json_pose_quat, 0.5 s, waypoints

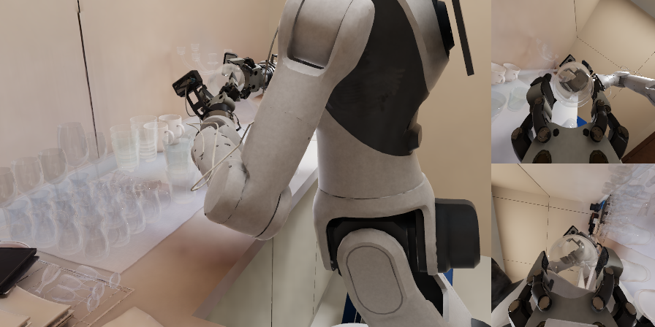R 367 -143 293, 41 91 10, 18 3 -98, 93. L 353 -87 290, 38 -83 41, -82 -9 57, 69. Camera -185 946 509, 39 -85 -35, -91 -41 -1
{"right": {"position": [0.367, -0.143, 0.293], "rotation": [0.710, -0.666, 0.090, -0.209], "gripper": 0.093}, "left": {"position": [0.353, -0.087, 0.290], "rotation": [0.664, 0.528, -0.125, 0.515], "gripper": 0.069}}

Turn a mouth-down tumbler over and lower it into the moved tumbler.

{"right": {"position": [0.365, -0.141, 0.292], "rotation": [0.707, -0.671, 0.088, -0.205], "gripper": 0.063}, "left": {"position": [0.352, -0.088, 0.290], "rotation": [0.665, 0.528, -0.126, 0.514], "gripper": 0.095}}
